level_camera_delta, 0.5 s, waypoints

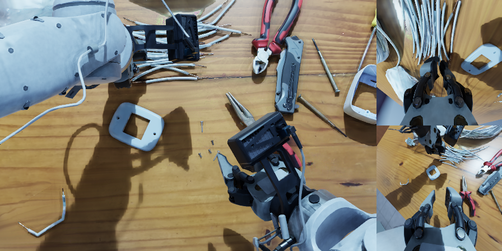R 57 766 103, -59 57 58, 79 25 56, 24. L -94 867 267, 12 98 19, 9 18 -98, 2. Camera 902, 0 98 19, 100 0 0

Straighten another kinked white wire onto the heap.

R499500499500500500501 L503513505499501500498
